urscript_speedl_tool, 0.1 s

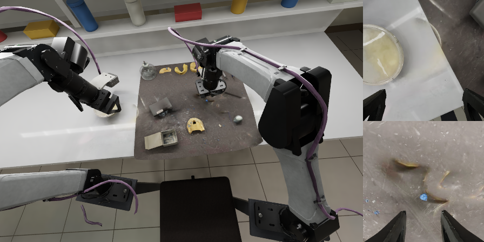R 80 509 355, 0 100 10, 97 -2 23, 35. L -300 419 266, 7 99 15, 91 0 -42, 79. Camera 557, -6 91 42, 100 7 0

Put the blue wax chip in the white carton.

speedl(in_tool([-0.001, 0.002, 0.009, 0.00, 0.00, 0.00]), a=5) # right
rq_move(155) # right
speedl(in_tool([0.000, 0.000, 0.000, 0.00, 0.00, 0.00]), a=5) # left
rq_move(27) # left
